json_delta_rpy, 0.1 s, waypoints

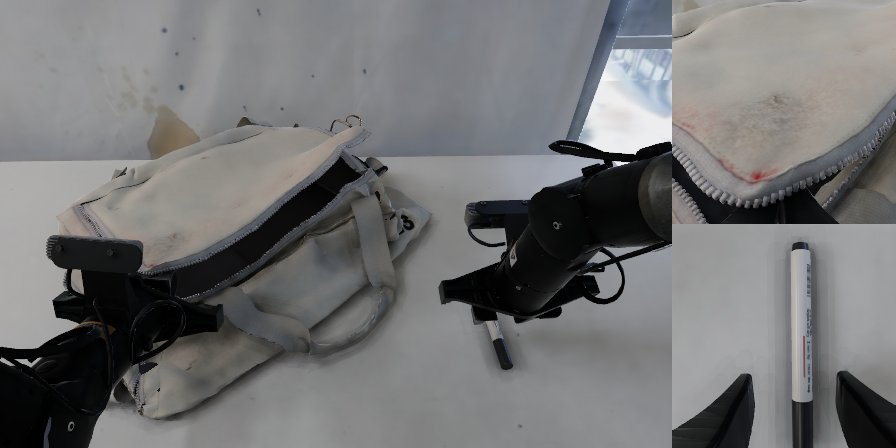R 355 -217 50, 33 1 -94, 4 -100 0, 42. L 356 162 111, 94 -10 -32, -11 -99 -2, 0. Camera -5 -26 484, 77 0 -64, 0 -100 -1

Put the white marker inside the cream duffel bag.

{"right": {"position": {"x": 17.4, "y": -2.8, "z": -32.9}, "rotation": {"roll": 0.0, "pitch": 0.2, "yaw": 0.0}, "grip": 0.39}, "left": {"position": {"x": 15.5, "y": 13.0, "z": 55.6}, "rotation": {"roll": -0.1, "pitch": 0.5, "yaw": 0.2}}}
